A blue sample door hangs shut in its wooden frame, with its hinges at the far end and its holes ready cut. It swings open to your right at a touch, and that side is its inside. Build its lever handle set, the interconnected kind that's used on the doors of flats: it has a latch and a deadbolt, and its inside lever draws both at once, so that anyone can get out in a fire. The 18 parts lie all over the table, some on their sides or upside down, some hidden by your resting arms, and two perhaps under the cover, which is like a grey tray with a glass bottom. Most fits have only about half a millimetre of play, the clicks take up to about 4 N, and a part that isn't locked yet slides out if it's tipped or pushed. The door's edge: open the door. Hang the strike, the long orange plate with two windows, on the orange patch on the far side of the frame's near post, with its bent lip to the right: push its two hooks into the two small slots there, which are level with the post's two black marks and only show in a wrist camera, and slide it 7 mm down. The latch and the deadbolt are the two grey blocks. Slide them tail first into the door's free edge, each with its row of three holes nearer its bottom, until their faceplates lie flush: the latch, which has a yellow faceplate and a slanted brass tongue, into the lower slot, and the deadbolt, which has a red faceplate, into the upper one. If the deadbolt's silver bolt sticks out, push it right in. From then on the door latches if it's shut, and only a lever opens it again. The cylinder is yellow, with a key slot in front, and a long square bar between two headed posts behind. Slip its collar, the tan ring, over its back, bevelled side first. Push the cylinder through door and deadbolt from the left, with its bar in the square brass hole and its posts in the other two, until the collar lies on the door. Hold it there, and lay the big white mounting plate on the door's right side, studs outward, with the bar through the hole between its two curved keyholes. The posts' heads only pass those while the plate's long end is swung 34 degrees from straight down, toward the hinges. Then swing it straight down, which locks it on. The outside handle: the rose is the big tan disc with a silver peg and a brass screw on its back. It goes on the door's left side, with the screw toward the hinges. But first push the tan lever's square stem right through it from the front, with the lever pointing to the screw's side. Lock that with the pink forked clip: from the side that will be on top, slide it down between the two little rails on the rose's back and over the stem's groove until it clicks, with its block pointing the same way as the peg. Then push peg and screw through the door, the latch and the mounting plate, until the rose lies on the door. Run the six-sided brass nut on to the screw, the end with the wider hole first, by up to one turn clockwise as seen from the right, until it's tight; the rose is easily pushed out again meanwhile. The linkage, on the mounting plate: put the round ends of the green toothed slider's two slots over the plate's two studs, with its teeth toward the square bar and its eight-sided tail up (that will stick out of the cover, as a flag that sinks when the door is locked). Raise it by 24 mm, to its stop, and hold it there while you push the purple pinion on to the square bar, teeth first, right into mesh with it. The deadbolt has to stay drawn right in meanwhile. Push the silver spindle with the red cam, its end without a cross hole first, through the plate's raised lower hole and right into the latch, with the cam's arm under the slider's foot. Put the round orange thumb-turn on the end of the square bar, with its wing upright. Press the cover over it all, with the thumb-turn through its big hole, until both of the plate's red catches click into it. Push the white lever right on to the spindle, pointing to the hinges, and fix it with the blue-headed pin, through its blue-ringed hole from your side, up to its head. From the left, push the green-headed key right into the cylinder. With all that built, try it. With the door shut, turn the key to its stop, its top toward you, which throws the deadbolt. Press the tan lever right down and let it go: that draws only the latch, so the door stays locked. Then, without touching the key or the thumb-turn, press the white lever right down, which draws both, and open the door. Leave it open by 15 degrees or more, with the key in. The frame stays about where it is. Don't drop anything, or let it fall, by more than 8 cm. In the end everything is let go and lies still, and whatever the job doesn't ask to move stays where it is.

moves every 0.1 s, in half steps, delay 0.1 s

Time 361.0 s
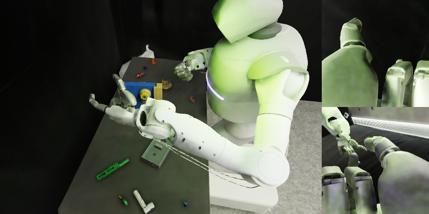C546 R529634447511445417562438549024e622649522 L453601370455471585423560480091e571626313

R479436565435516481500e523508475
R476448576435516481500e523508475
R476462585435516479500e523506475
R475474593435518479500e526504474
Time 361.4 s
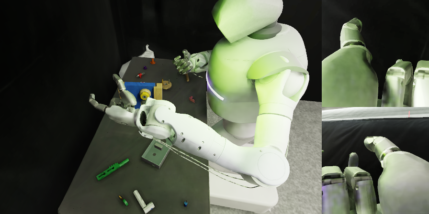C546 R524621462492412454561459568024e627650516 L453601370455471585423560480091e571626313

R478490600435520479500e524504473
R481504603435520479500e524502473
R483518603437520479500e524502473
R487534602440520478500e524500473
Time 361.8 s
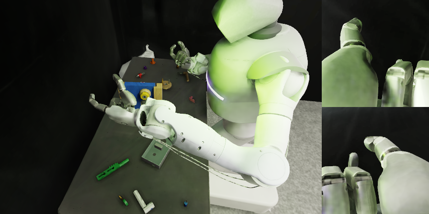C546 R519620484474404503566484573024e632651511 L453601370455471585423560480091e571626313

R494548600440520478500e526498474
R500560593440522478500e523498475
R506568586442522478500e523498475
R512576580444520479500e523496475
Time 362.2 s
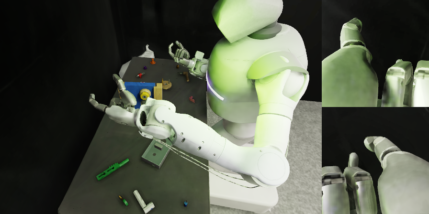C546 R518631505463421549577504564024e637651505 L453601370455471585423560480091e571626313

R516584571445520479500e523496475
R521588559447518480500e521494475
R528590551449518480500e521494477
R531592539451518481500e520494478
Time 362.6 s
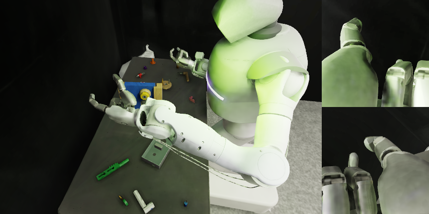C546 R522649519462454580586514549024e642650500 L453601370455471585423560480091e571626313

R534592530451516481500e518494478
R536588522453516481500e518492478
R538584514457516482500e516494479
R538580506458514485500e515494481
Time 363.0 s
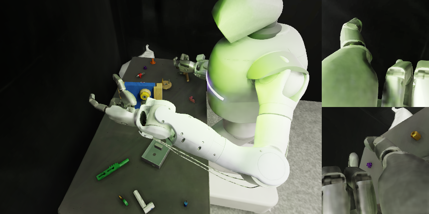C546 R530669525470490595593516532024e645649496 L453601370455471585423560480091e571626313

R537574500462512488500e513492481
R536568495464512486500e513494483
R536564491466512487500e510494484
R532556488470510490500e510494486
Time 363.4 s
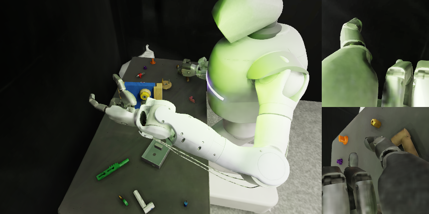C546 R538684525479520596597513518024e648647492 L453601370455471585423560480092e571626313

R530548487473510491500e509494488
R526540486477508492500e507496489
R523534485481506495500e507496489
R518530486483506495500e504496491
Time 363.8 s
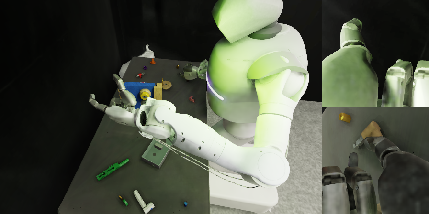C546 R544694522488539591599510509024e650646489 L453601370455471585423560480092e571626313

R513522489486504496500e503498495
R510514492490502497500e503498497
R505508495494502498500e501500498
R501504498e498500499
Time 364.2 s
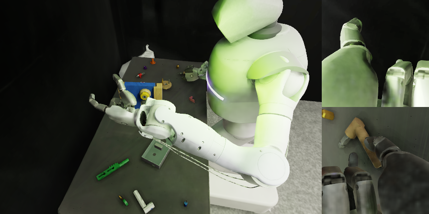C546 R547698520491547588599508506024e651646488 L453601370455471585423560480092e571626313

hold
hold
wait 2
R502498499500500500513
R507498498500502500513
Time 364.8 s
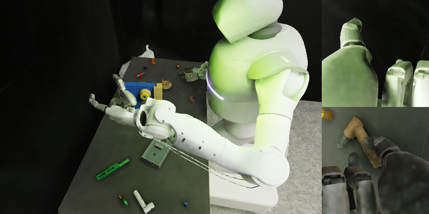C546 R547698520491548588600508505027e651646488 L453601370455471585423560480092e571626313

R507498498502502501507
R504498499e502496515
Re500496516
hold
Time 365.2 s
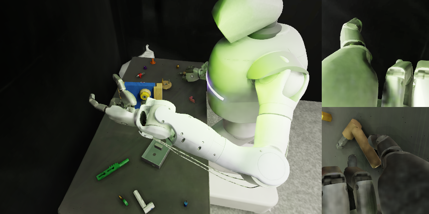C546 R548698520492547588600508504035e651645489 L453601370455471585423560480092e571626313

hold
hold
R499504510
R499510520
R498508514
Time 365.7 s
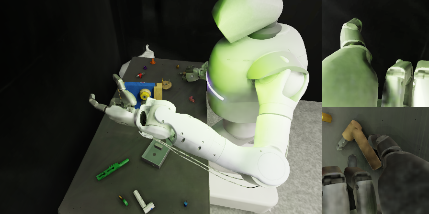C546 R548699521492547588600508504035e651645490 L453601370455471585423560480092e571626313

R496508514
R496510522499500502500
R498506516
R498508514
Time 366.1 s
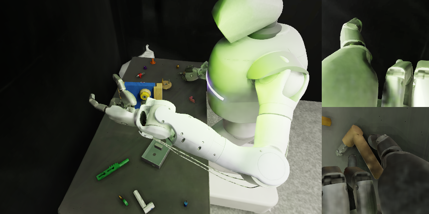C546 R547701525492547588600509504035e650645491 L453601370455471585423560480092e571626313

R497512518e496500515
R496508515e496500515
R498504508500498500491
R499504502500498500491
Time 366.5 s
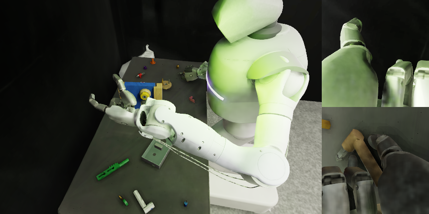C546 R547702527492547588600509504035e650646493 L453601370455471585423560480092e571626313

R500504500500500500491
R500504500
R500502500500500500476
R498502499500500500478
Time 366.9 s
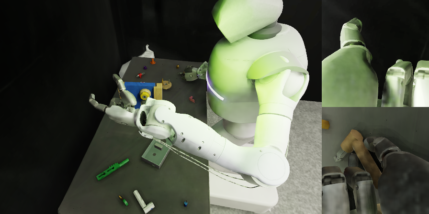C546 R547703528492547588599509505019e650646493 L453601370455471585423560480092e571626313

R498502499500500500489
R500500500500500500489
R502500499498500499489
R501490498
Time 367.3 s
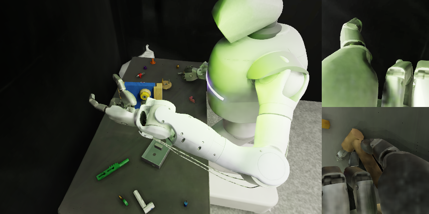C546 R547703528491547588599509505014e650646493 L453601370455471585423560480092e571626313

R500478500
R499472502
R500472500
R500474500
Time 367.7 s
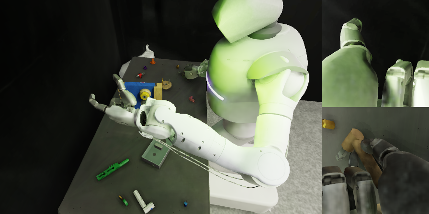C546 R547699527492548587599509505014e651645494 L453601370455471585423560480092e571626313

R501474502
R501474502
R499484502
R499496502
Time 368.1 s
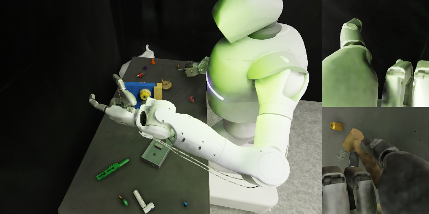C546 R547694528492548587599509505013e652643495 L453601370455471585423560480092e571626313

hold
hold
R496488499504498501490
R492476498506498500490
R490474497506498500490
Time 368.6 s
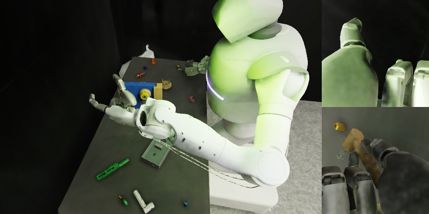C546 R547692528491546588599509505013e652643495 L453601370455471585423560480092e571626313

R492484500
R490486497506496500490
R485482496511496499490
R480480497513494499490
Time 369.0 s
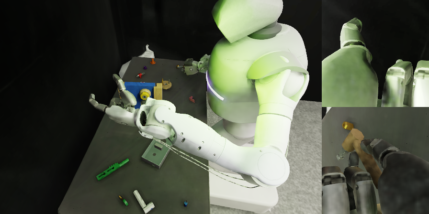C546 R544688527489542590599508508013e651643497 L453601370455471585423560480092e571626313

R480478497513494499490
R483480495511496499490
R481480495511496499490
R481480495513494499490 Le500490494
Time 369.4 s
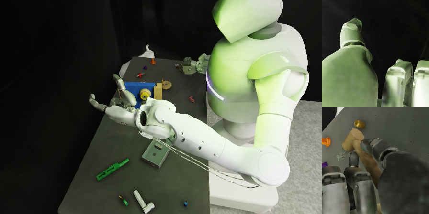C546 R541684526486534593599506512013e648645501 L453601370455471585423560480092e571626313

R481480495512494501490 Le500488494
R480480497513496499490
R480478497513496499490
R485482496510496501490
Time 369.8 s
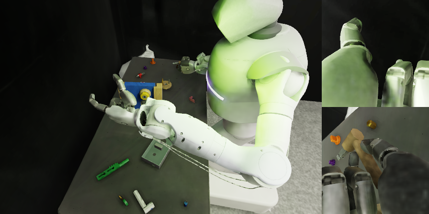C546 R537680525483527595599505516013e645647503 L453601370455471585423560480092e571625313

R485482496511494499490 L502500501498500501460
R482480497511494499490 L503500505495500503460
R480478497513494499490 L504502507493502502474
R481478495513496499490 L505500505493502502493
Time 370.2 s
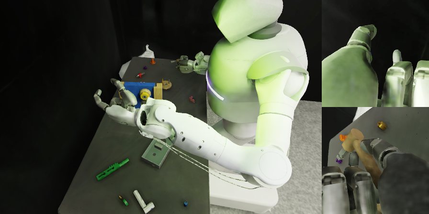C546 R533676525480519596598503520013e642647506 L454601370456472585422559479050e571625313

R481480495513496499490 L505500505495500505500
R485482496510496501490 L505502505
R485482496510494501490 L504504507493502502500
R483480495513494499490e491510494 L506502510490502506500
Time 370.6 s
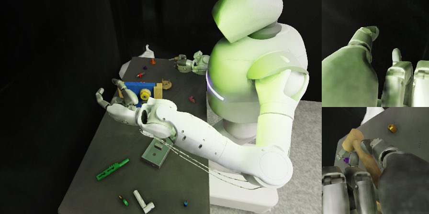C546 R529671524476510597597500524013e638649508 L455601372457474587420556477042e572624312

R481480495513494499490e491512487 L507500512490502508500
R481480493511496499490 L507502512490502506500
R481480493513496499490 L508502510490500506500
R486486496511496499490 L506500508493500504500
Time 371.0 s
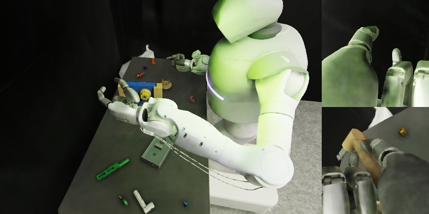C546 R525667522473501596596497527013e636651507 L456601374459479589418551474042e572623312

R487486494511494499490e499510479 L506502508491502504500
R483480493513494499490e500514469 L509502513488502507500
R484480492513496499490 L510502515487502509500
R482480491513494499490 L509502513488502507500
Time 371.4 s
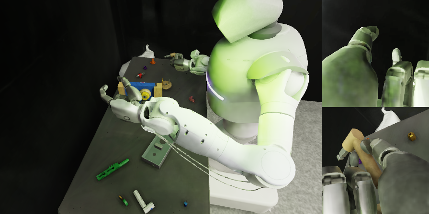C546 R523664521469494595595494531013e635653505 L458602376460483590416546472042e572623311

R482480491513494499490e495512472 L509502513488502507500
R482480491515494500490e499516458 L510502515488502507500
R484482490513494499490 L510502515488502507500
R482480489515494500490 L509500513487502509500
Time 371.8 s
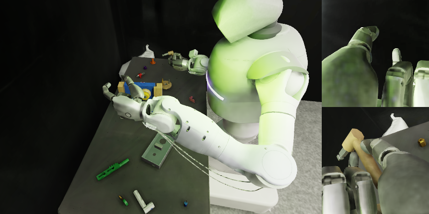C546 R518659519464484592593490534013e633655500 L460602379463490592413538469042e572621311

R482480489515494500490e495512465 L509502513487502509500
R484482492513494499490e501514451 L509502513488500507500
R486484490513496499490 L509502513488500507500
R485482488515496500490 L509502515488502507500
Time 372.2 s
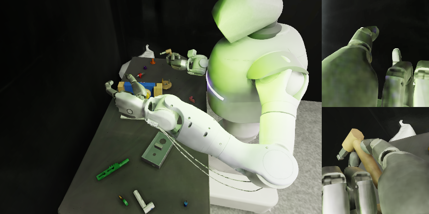C546 R515655517460475588592486537013e632657495 L462603382464496593411529466042e572621310

R485482488515494498490e496508470 L510502515487502509500
R485482488515494498490e499508456 L510502515485502509500
R489486489511496499490 L507500512488502507500
R487484488511494499490 L509500513490502508500
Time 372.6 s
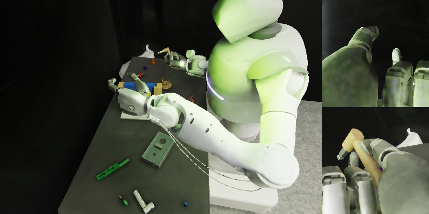C546 R512652514457466583590481539013e631659490 L464603385465503594409521465042e572620310

R485482486515494500490e495506478 L510502515488502507500
R485482486516494500490e496506468 L510502515485502509500
R485484486515494498490 L510502515485502509500
R489486489511494499490 L508502510490502506500
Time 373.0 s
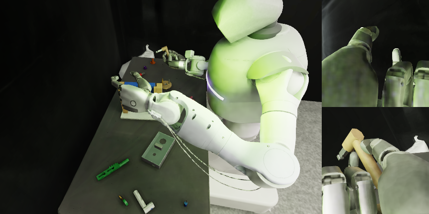C546 R509648511453458577588476541013e630660487 L466603388466510594407512465042e572619309

R489486489511494499490 L508502510490500506500
R486484484515494500490e494504484 L510502515487502509500
R486482484516494500490e493506480 L510502515485502509500
R486484484515494500490 L510502515485502509500
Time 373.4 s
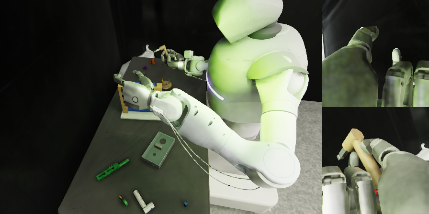C546 R506645508449451570586471542013e628660487 L468603391466516593406504465042e572618309

R489488489511496499490 L508502510490500506500
R489488487513496499490 L508502510490502506500
R488484482517494498490 L510502515485502509500
R486482482517492498490e494502492 L512502518485502509500
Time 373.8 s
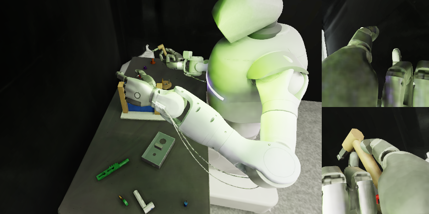C546 R503642505446444563584467542013e627661487 L470604394466522591406496466042e572617309

R486482482515494500490e493504486 L510502515485502509500
R493490488508496500490 L506502510490500506500
R491490487511496499490 L508502510490500506500
R488486482517494498490 L511502513487502509500
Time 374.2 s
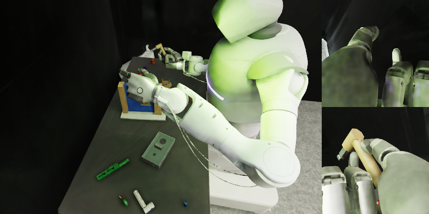C546 R501639502443439555582462542013e625661487 L472604397466529589406487468042e571617309

R487484480517494498490 L510504515485502509500
R487484480516494500490e493502496 L510504517485502509500
R493488488510496501490e497502487 L507502512490502506500
R493490488511496499490 L508502510490502506500
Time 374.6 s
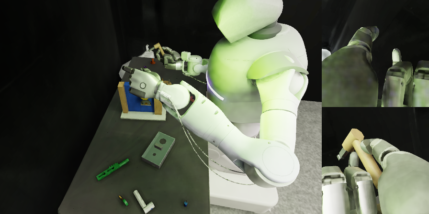C546 R499636498441433545580457541013e624662489 L474605400465535587407479471042e571617309

R490486483515494498490 L511502513487502509500
R487484478517492498490 L512502516485502509500
R487484478516492500490 L510502517485502509500
R493490486510496501490e495502495 L505502512490500506500
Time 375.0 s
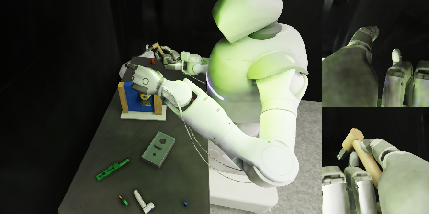C546 R496633494438430535578452540013e622662491 L476605403464541584408471475042e570616309

R493492486511496499490e496502491 L508502510490500506500
R491490481515494498490 L511502513488502507500
R489486479516494500490 L510502515485502509500
R490486477516494500490 L510502517485502509500
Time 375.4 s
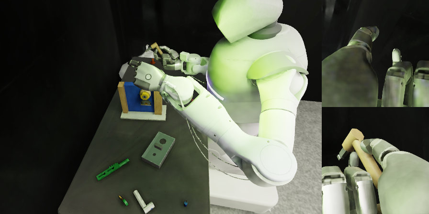C546 R495631491437427526576447538013e621662492 L478605405462546580409464478042e569616310

R494490484511494499490 L507502512490502506500
R494490484511494499490 L508502510490502506500
R493490480515494500490e494502498 L509502515487500509500
R492488477517494498490e492502498 L510502517487500509500
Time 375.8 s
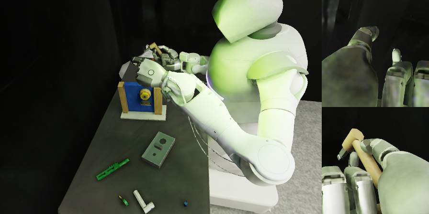C546 R493629487435426518574444536013e619662495 L479606408461550577411458482042e568616310

R492488477515494498490 L512502516485502509500
R494490482510496501490 L508502510490502506500
R496492482510496501490 L508502510490502506500
R494492478515494500490 L509502515488502507500
